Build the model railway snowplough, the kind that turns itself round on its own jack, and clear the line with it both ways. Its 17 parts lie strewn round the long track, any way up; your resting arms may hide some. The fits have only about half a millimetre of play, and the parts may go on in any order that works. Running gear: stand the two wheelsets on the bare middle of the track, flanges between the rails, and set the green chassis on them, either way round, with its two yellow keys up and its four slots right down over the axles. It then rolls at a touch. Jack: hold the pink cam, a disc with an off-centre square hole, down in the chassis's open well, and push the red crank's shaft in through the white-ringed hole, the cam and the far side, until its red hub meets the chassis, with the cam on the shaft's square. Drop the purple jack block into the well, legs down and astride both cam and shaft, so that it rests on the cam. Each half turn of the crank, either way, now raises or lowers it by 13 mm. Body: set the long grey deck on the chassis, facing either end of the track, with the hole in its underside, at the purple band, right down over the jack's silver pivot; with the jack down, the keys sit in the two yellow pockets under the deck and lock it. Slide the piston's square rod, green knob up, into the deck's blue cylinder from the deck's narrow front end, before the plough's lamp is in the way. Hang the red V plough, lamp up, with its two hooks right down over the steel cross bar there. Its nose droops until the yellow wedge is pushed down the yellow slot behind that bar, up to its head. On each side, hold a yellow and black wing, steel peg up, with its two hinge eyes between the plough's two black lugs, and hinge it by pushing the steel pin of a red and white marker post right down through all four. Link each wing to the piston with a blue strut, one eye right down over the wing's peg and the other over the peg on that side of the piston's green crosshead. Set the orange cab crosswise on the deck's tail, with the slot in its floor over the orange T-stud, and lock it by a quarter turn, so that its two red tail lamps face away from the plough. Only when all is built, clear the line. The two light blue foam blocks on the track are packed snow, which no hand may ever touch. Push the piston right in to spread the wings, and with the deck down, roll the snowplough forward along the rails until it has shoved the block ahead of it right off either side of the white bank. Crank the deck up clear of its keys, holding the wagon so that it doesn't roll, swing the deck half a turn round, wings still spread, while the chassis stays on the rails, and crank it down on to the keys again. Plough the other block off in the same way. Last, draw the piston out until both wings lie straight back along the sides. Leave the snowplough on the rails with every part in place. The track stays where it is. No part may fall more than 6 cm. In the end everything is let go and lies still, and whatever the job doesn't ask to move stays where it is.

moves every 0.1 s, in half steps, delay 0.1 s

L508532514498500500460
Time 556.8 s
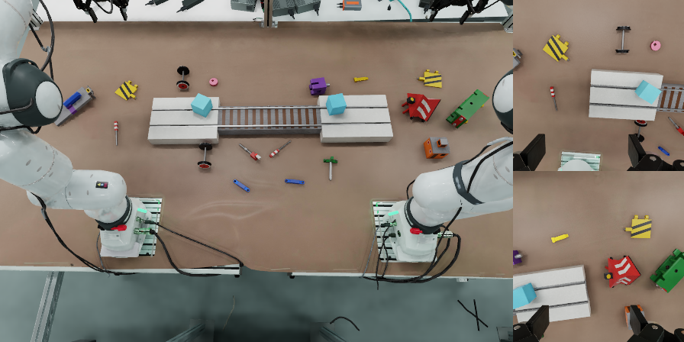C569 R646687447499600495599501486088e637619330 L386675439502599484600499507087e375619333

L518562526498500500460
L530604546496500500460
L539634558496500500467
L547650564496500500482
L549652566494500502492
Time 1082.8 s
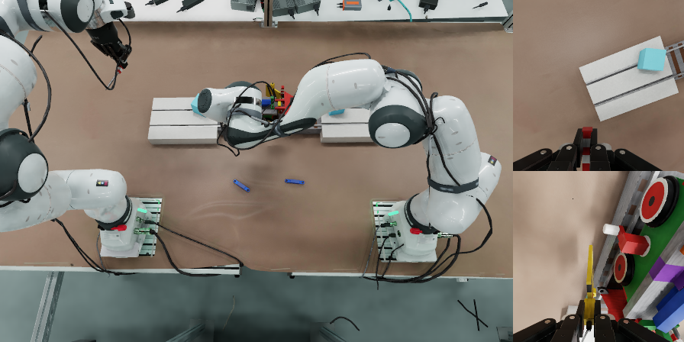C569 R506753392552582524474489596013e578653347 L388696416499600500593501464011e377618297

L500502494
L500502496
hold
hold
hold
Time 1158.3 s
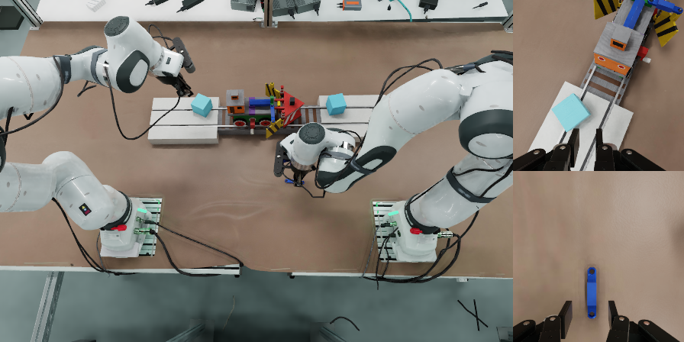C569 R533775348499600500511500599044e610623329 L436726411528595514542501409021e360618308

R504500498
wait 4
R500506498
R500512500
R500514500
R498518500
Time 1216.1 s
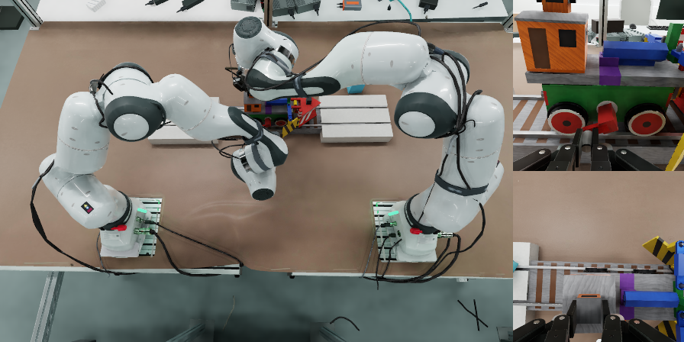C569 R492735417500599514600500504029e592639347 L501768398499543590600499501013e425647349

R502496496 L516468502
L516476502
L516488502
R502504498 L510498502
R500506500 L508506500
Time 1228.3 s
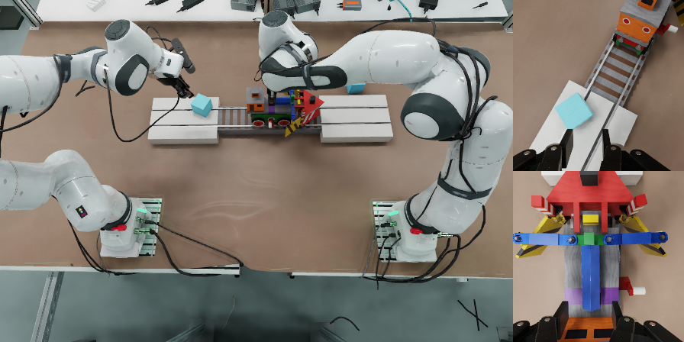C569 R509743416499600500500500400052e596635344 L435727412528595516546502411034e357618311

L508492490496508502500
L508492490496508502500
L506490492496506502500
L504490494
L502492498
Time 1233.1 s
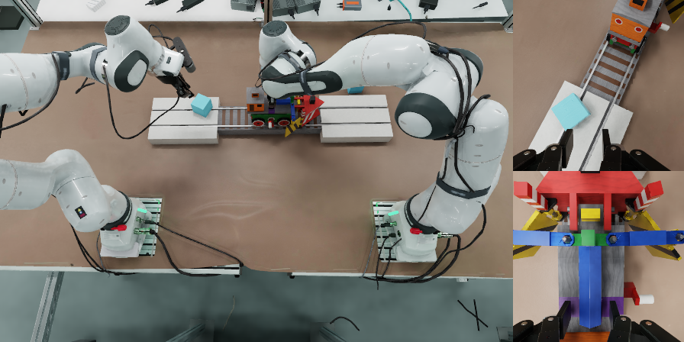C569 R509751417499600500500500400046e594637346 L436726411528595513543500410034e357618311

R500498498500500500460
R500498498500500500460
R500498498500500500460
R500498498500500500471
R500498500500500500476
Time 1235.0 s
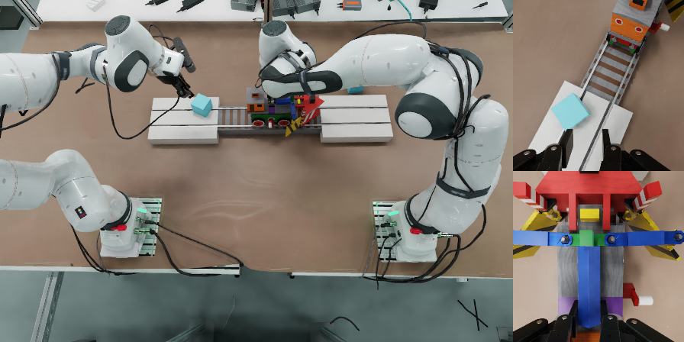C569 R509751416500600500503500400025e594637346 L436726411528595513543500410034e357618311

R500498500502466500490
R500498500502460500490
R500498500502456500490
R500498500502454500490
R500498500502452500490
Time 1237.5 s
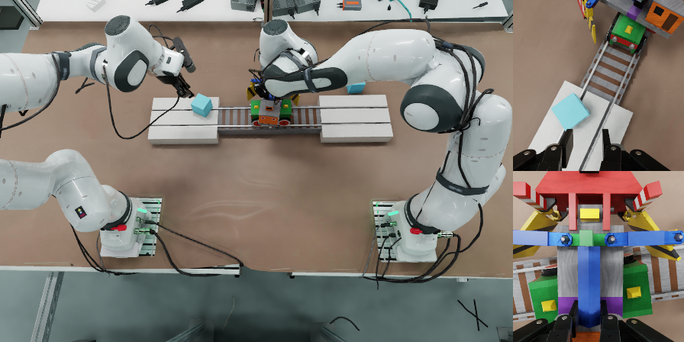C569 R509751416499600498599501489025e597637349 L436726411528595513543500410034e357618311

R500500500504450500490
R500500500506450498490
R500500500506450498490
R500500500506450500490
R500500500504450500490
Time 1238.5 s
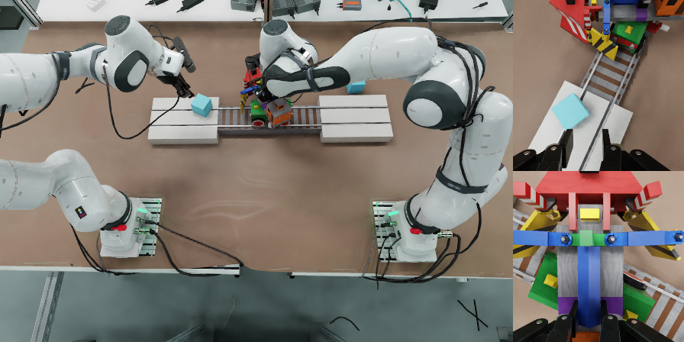C569 R509751416499600498588502547025e599638351 L436726411528595513543500410034e357618311

R500500500504450500490
R500500500506452500490
R500500500506452500490
R500500500506452500490e516500514
R500500500504450500490e518502516
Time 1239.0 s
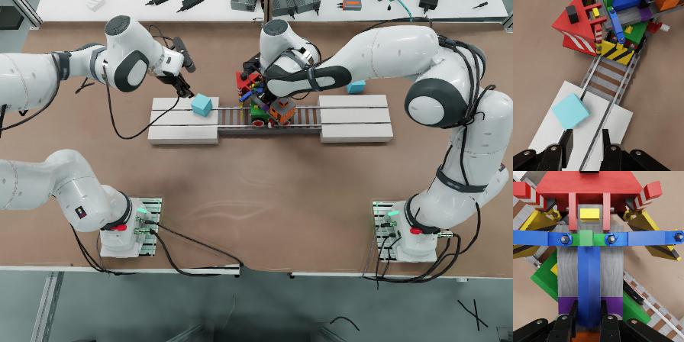C569 R509751416500600498570502571025e600638352 L436726411528595513543500410034e357618311

R500500500504450500490
R500498500504450500490
R500500500504450500490
R500500500504450500490
R500498500504450500490
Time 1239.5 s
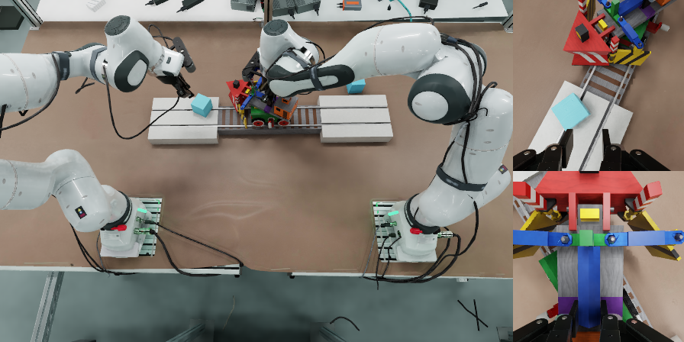C569 R509751416500600498545502589025e601638354 L436726411528595513543500410034e357618311

R500498500504452500490
R498498500504452500490
R498498500504452500490
R498498500504456500490
R498498500504460500490
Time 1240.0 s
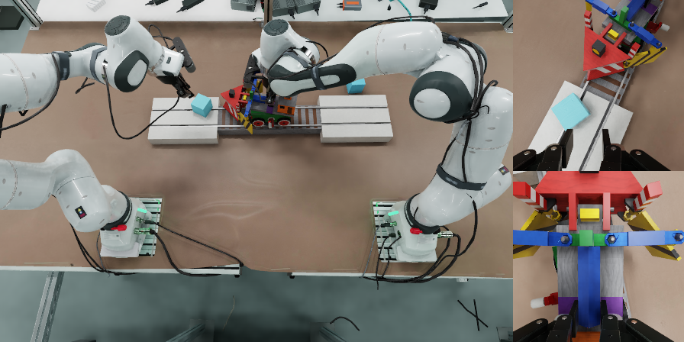C569 R509751417500600498517502598025e602639355 L436726411528595513543500410034e357618311

R498498500504468500490
R498498500504474500490
R498498500504482500490
R498498500504488500490
R498498500504492500490
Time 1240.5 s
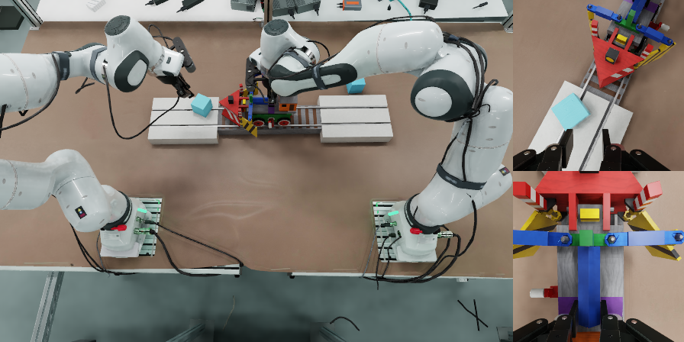C569 R509751417500600498501502600025e603639356 L436726411528595513543500410034e357618311

R498498500504494500490
hold
hold
hold
hold
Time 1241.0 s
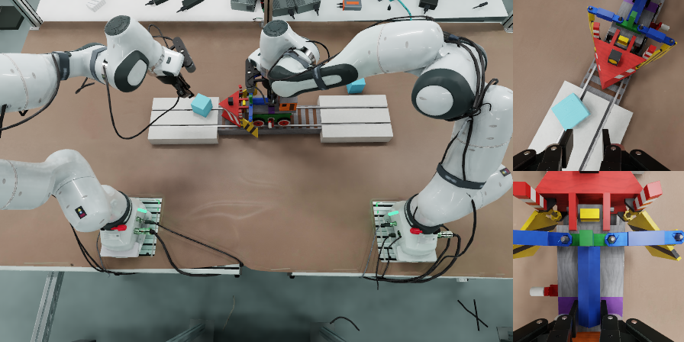C569 R509751416500600499498501600025e603639356 L436726411528595513543500410034e357618311

hold
hold
hold
R500498500502502500520
R500498500502502500520
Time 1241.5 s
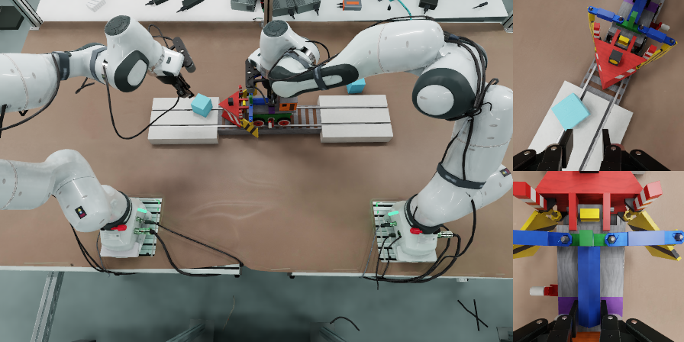C569 R509751416500600499497501600025e604639356 L436726411528595513543500410034e357618311

R500498500502502500520
R502500500500504500511
R504504500
R506506500
R506508498
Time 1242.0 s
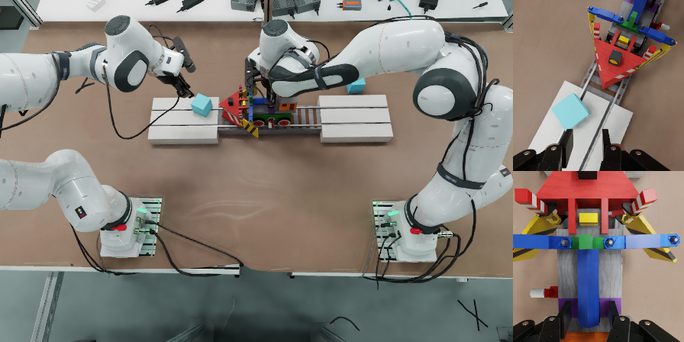C569 R508750417499600500498500600045e604639356 L436726411528595513543500410034e357618311

R506508498
R504506498
R502504500
hold
hold
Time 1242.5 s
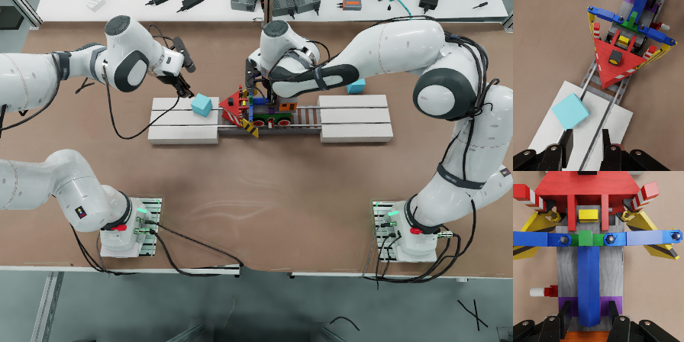C569 R509750416500600500499500600045e604639356 L436726411528595513543500410034e357618311

hold
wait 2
R498484498 L500502500500500500516
R498466498 L500502500500500500516
R498450498 L500500500500500500515
R498434498
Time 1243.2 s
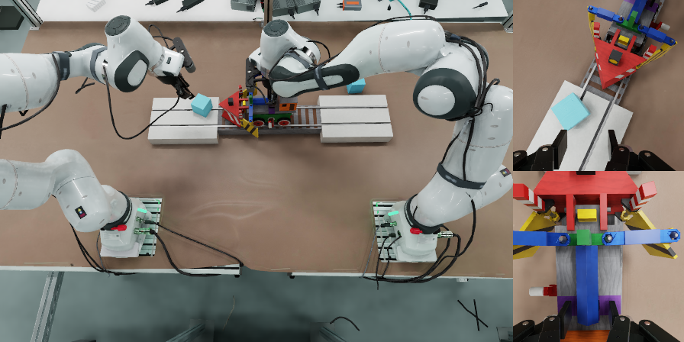C569 R509749417500600500499500600045e604638356 L436726411528595513543500410049e357618311

R498424494
R498420490
R496422480502508502500
R496424472508518502500
R496444456522540506500
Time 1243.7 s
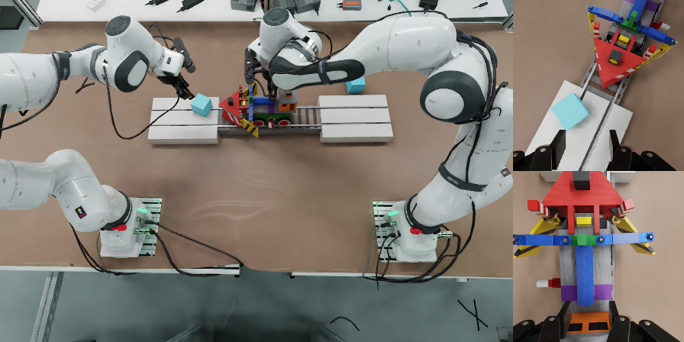C569 R509738418500600504501496600045e606635352 L436726411528595513543500410050e357618311

R501466440532556508500
R507488432544566512500
R515500432550570514500
R519504434550568518500 L532498500498490500500
R521504440548566522500 L562496503494478502500
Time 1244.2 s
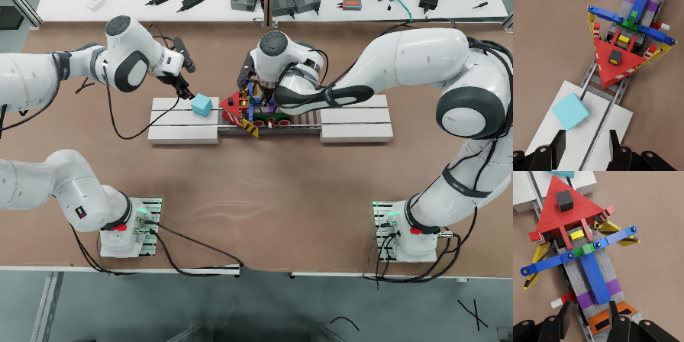C569 R506734409499597526539477589045e607628340 L436726411528595513544500410050e358618311

R518500448546560526500 L602492505490464504500
R514500452544558530500 L634492509488454506500
R510502454544554534500 L654494513486450508500
R508506454544552538500 L662496514484448508500
R506512454542548540500 L662498514482446508500
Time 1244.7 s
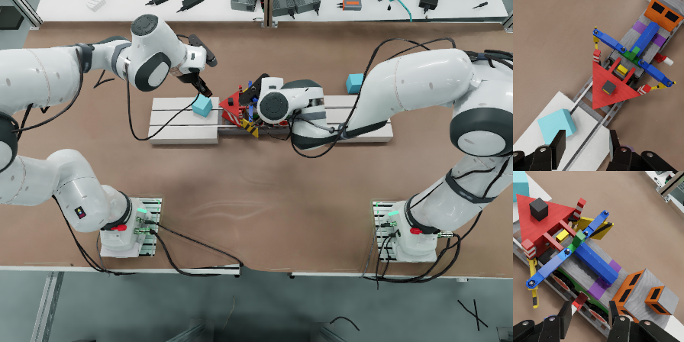C569 R507736398499585553575465557045e607624330 L454724411523596516564498423050e368617315

R508516456540546540500 L658496515482444508500
R508518460540544538500 L656492515484444508500
R506524462540542538500 L656490515486444508500
R500536468536536536500 L656488515488444508500
R494550472532530534500 L656488515490444510500
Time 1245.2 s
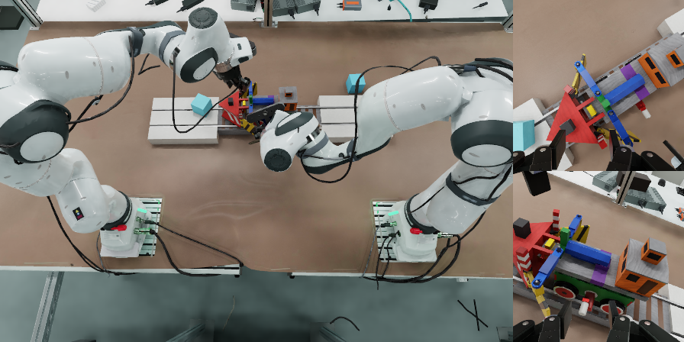C569 R509741389498568574595477523045e604624326 L482723412515598515587495450050e389620325

R492560482528524532500 L654488517492444510500
R490564490524522528500 L656488517494444512500
R490562502522518526500 L650488519496446512500
R488560512520516522500 L646488519498448512500
R484548530516510516500 L626502521500456510500
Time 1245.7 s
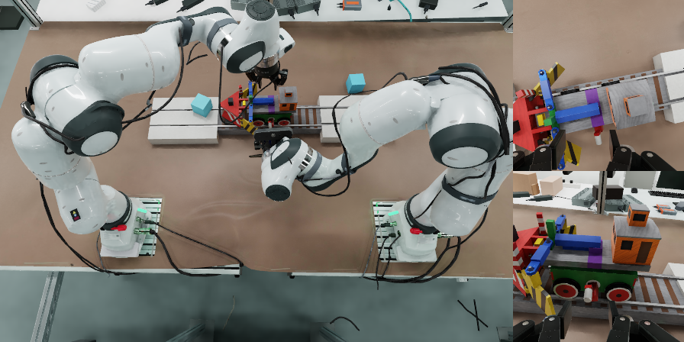C569 R510751385499555584600495505045e595629328 L509721412506599513599496484050e410629333

R482540544510506508500 L610514521500462508500
R482524538506502504500 L574530519500476506500
R482510528 L544540516500486506500
R482502514 L522528508500494504500
R484500506 L508510502
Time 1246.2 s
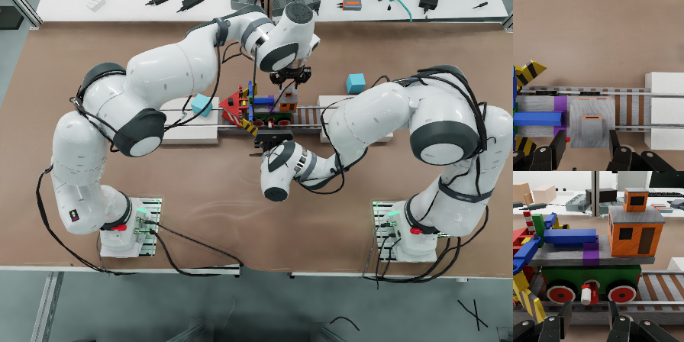C569 R510757390499551586600500501045e590634331 L524727416500599514600499502050e425641339

R486500504 L504492498
R486502504 L504482498
R488502502 L502482498
R492504502 L502486498
R494504500 L500490496
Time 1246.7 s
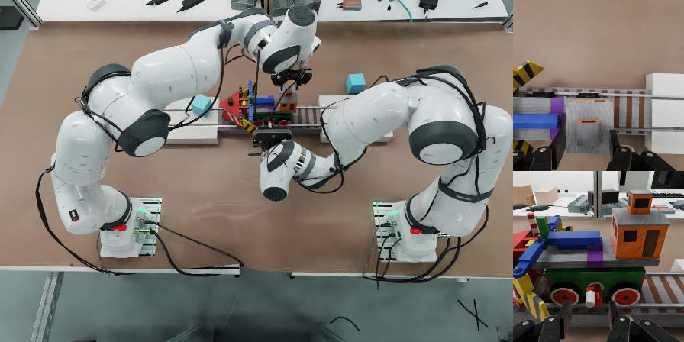C569 R508757390498551586600500502045e589634331 L525728416500599514600500503050e427643340

L500494492
L502498492
L502500494
hold
hold
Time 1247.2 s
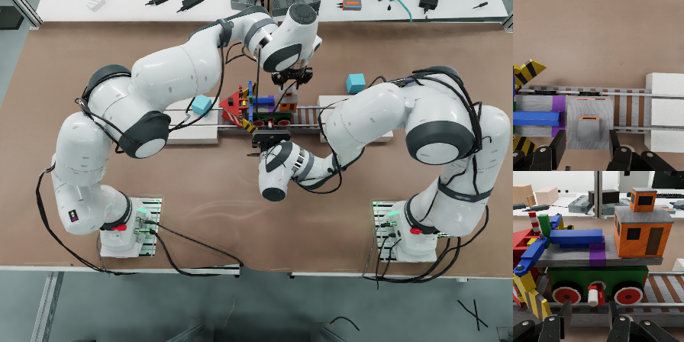C569 R507758390499550586600500502045e588635332 L525727416499599514600500504050e427643339

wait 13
R502500504500500500492 L500508500
R502502506500500500492 L500512502
R502504510500500500493 L500518502
R502506512 L500518502
R502506516 L502520504
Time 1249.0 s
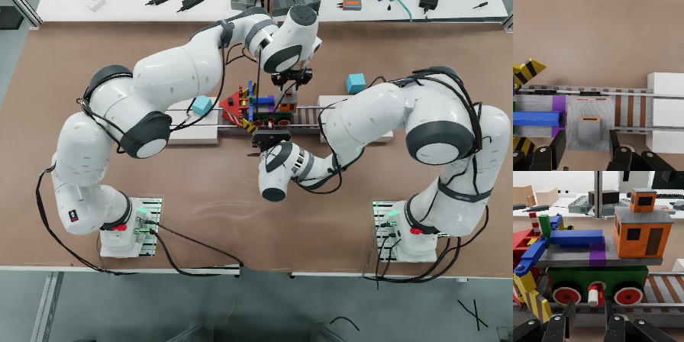C569 R507757390499550587600500502036e588635332 L525728416498599513600501504050e427644339

R502508518 L502520504
R502510520 L502520506
R500514520 L502522506
R500514516 L500516504
R498518516 L500516502
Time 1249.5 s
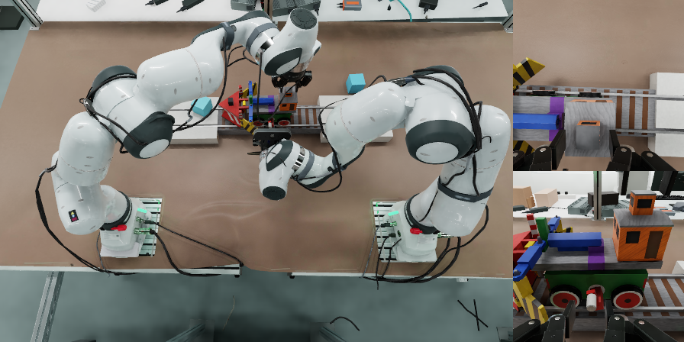C569 R508757392499549587600500501036e588635332 L525732416498599513600502504050e428645340

R498520520 L500518502
R498522520 L500516502
R496526522 L498512500
R494528522 L498508500
R494528520 L498506498
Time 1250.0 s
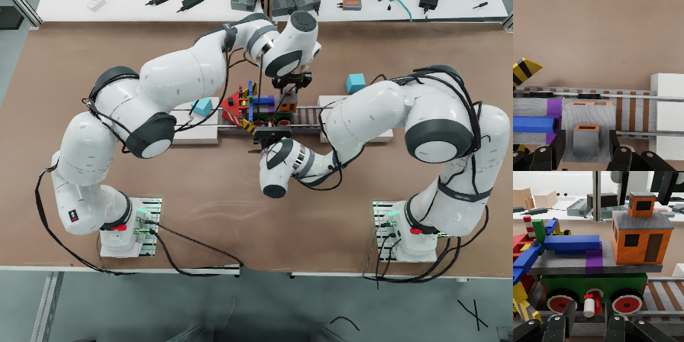C569 R509757394499549587600500501036e588635333 L525734417498599513600502504050e429646340

R492528522 L498504498
R490530524 L498504498
R490528522 L496502498
R490528518 L494500496
R490526512 L494496496
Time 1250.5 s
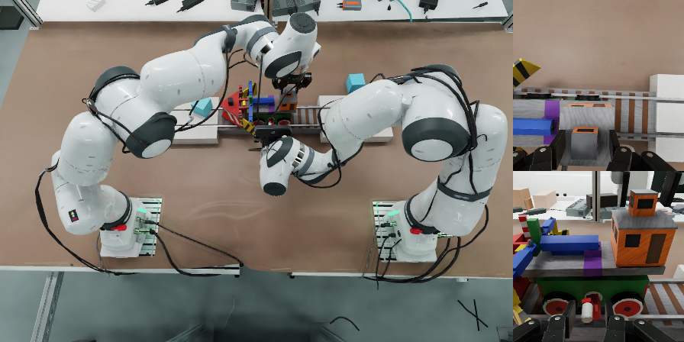C569 R509759397499548588600500501036e588636334 L525735417499599514600501504050e429646340

R490524508 L496494494
R490522508 L496492494
R490520508 L498494494
R492518508 L498496496
R494514506
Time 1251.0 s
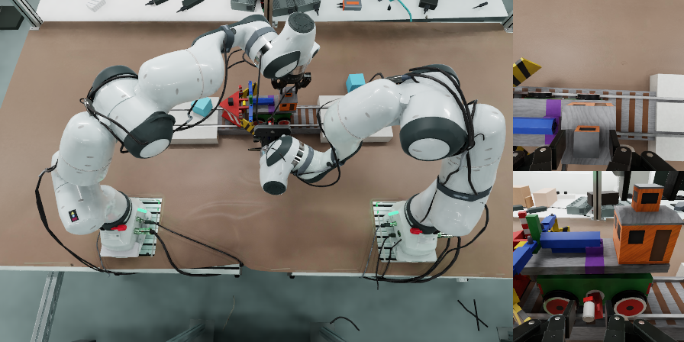C569 R508760397499549587600500501036e587637335 L525734417499599514600500504050e428645340

R496508504
hold
hold
R500496498
R500496498
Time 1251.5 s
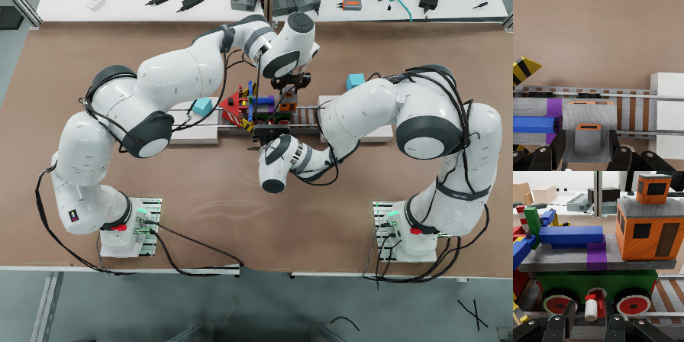C569 R507762398499550586600500501036e586638336 L524734416499599513600500504050e428645340

R502496498
R502496498
R502496498
R502496498
R502496498
R502496498
R502496498
R502496498
R502496498
R502496498
R502496498
R502496498
R502496498
R502496498500498500464 L502500502500498500479
R502498498500498498464 L502500502500498500479
R502498498500500498465 L502500502500498500480
R504500498500500498481 L502500502500498500495
R502500498500500498488
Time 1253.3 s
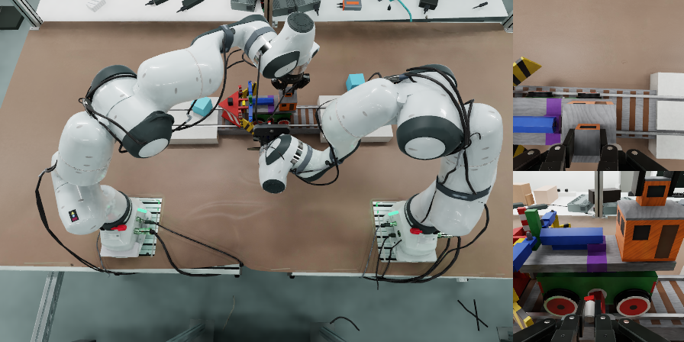C569 R507762398498550587600500502013e586638335 L525734416499599513600500504029e428645340

R502500498500500498488
R502500498500500498488
hold
hold
hold
hold
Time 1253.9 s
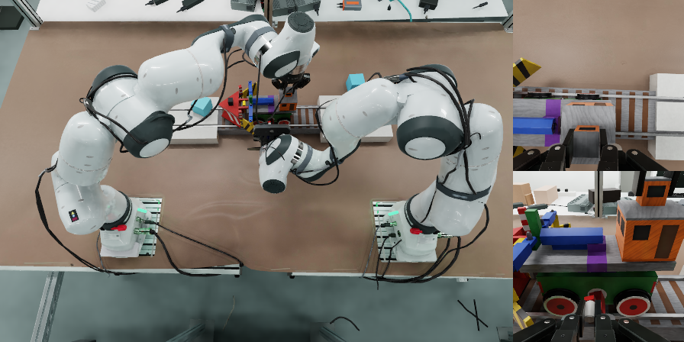C569 R507762398498550587600500502013e586638335 L525734417499599514600500504029e428645340

hold
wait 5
R508498498
R516496498
R524494498
R524494498
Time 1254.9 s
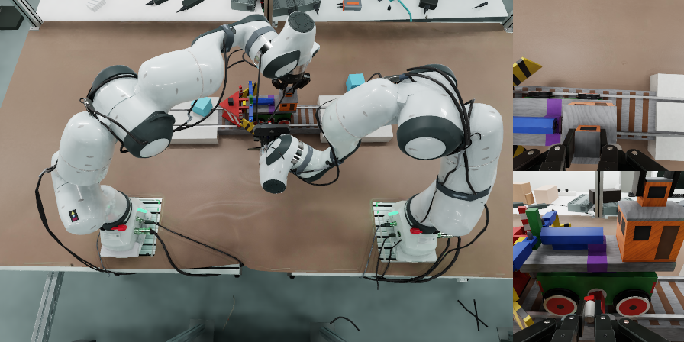C569 R508762398498550587600499502013e587638335 L525734417499599514600500505029e428645340

R524496500
R524498500
R524500500
R524500500
R526502500
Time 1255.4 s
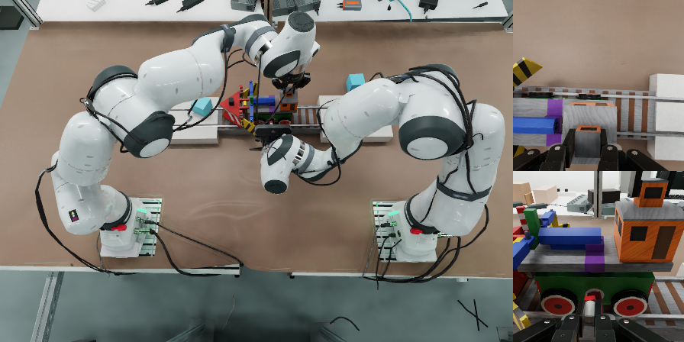C569 R509761398499550587600499502013e587637335 L525734417499599514600500505029e428645340

R530504500
R528504500
R528504500
R528504500
R528504500
R526504500
R526504500
R526504500
R526504500
R524504500
R524504500
R524504500
R524504500
R524504500
R524504500
R524504500
R524504500
R524504500
R524504500
R524504500
R524504500
R524504500
R524504500
R524504500
R524504500
R524504500
R516502500
R508500500
R508500500
R510500500
R512500500
R514502500
R518502500
R520502500
R522504500
R522504500
R522504500
R522504500
R522504500
R522504500
R522504500
R522504500
R522504500
R518504500
R516506500
R516506500
R518506500
R520506500
R522508500
R522508500
R524508500
R524508500
R524508500
R524508500
R524508500
R524508500
R524508500
R524508500
R524508500
R524510500
R526510500
R528510500
R528512500
R530512500
R530512500
R532514500
R532514500
R532514500
R532514500
R532514500
R532514500
R532514500
R532514500
R532514500
R532514500
R534514500
R536512500498504504490
R536514500498504504490
R538514500498504504490
R538516500498504504490
R540518500
R540518500
R542520500
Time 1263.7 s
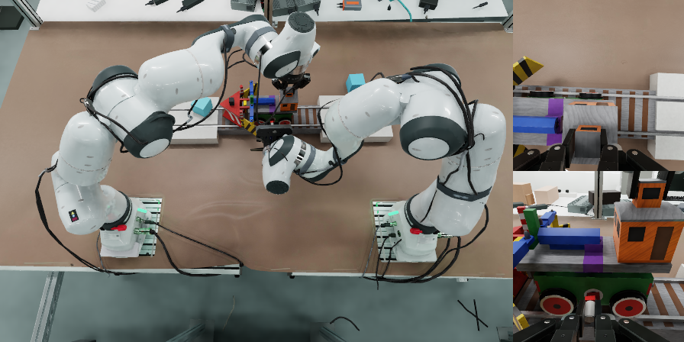C569 R510761398498549587600498503013e588637335 L525734416499599513600500505029e428645340

R542520500
R542520500
R542520500
R542520500
R542520500
R542520500
R542520500
R542520500496504502490
R544516500496504502490
R546514500496504502490
R546516500496504502490
R548516500
R548518500
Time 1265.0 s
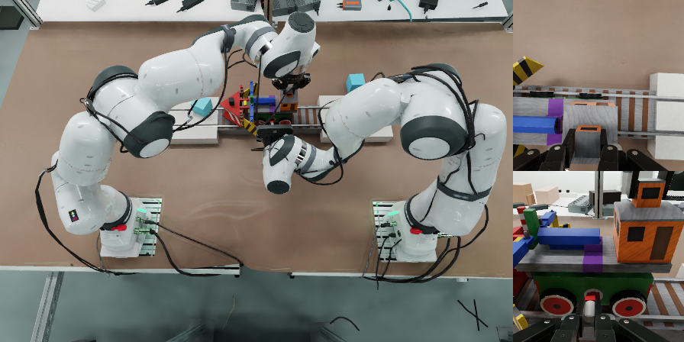C569 R510761398497549587600499504013e588637335 L525734416499599513600500505029e428645340

R550520500
R550522500
R550522500498506502490
R550522500498506502490
R550522500498506502490
R550522500498506502490
R550522500498506502490
R550522500498506502490
R550522500498506502490
R550522500496506502490
R550522500496506500490
R554518501496506500490
R556514501496506500490
R556516501496506500490
R558518501496506500490
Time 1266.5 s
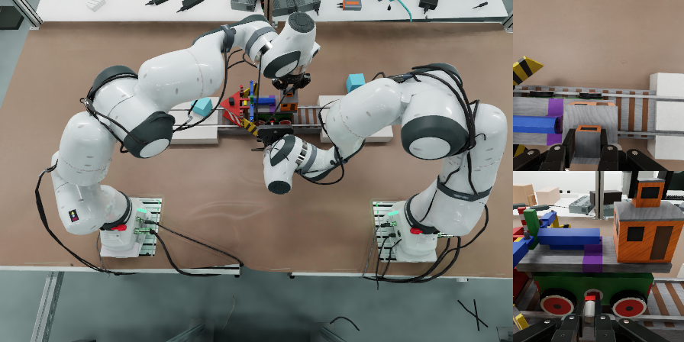C569 R510761398497549587600500504013e588636335 L525734416499599513600500504029e428645340

R558520501498506500490
R558522501498506500490
R554524501498506502490
R550524500498506502490
R536520500498504504490
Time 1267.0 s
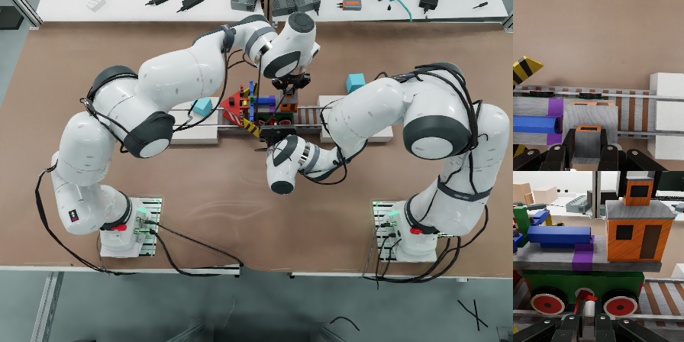C569 R514763398498549587600498504013e589636335 L525734416499599513600500504029e428645340

R520512500498504504490
R520510500498504506490
R520510500498504506490
R520510500498504504490
R520510500498504504490
R520510500498504504490
R520510500498504504490
R512514500498504504490 L498500502
R506518500498504504490 L498502502
R508524500498504504490
R510532500498504504490
R510538500498504504490
R508546500498504504490
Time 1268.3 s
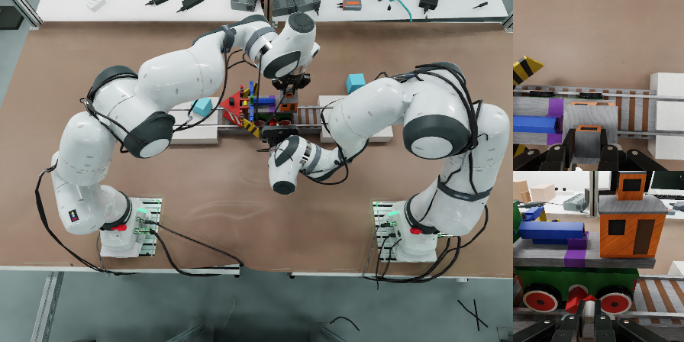C569 R515764398498550587600498503013e589636335 L525734416499599513600500504029e428645340

R504548500498504506490
R498550500500502506490
R496544500500502506490
R494538500
R494532500498502506490
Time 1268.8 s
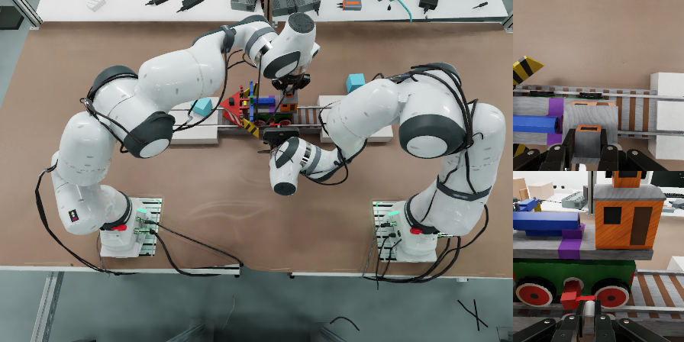C569 R517767398499550587600498503013e588637336 L525735416499599513600500504029e428645340

R494530500498502506490
R494528500498502506490
R494528500498502506490
R494528500498502506490
R494528500498502506490
R494522500498502506490 L500502502
R496514500498502506490 L500504502
R496520500498502506490 L500506502
R494524500498502506490 L500508502
R490530500498502506490 L500508502
R488534500498502506490 L500508502
R486538500498502506490 L500506502
